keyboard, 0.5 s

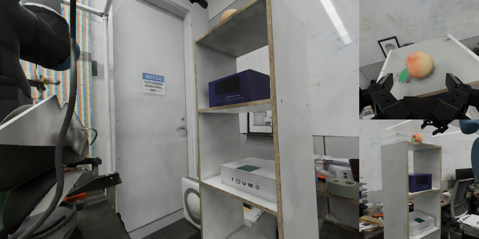R 137 -428 516, 76 34 55, 49 24 -84, 85. Camera -56, 0 -3 100, 100 4 0

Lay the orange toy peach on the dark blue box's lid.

> d53 f25 w36
